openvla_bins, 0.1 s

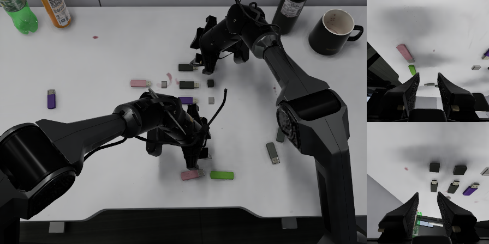R 32 -172 930, -45 17 87, -7 97 -23, 41. L 50 57 838, 43 36 83, 2 -92 39, 42. Camera 852, 2 -37 -93

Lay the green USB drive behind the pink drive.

126 125 129 129 127 129 106 131 135 126 129 130 129 109
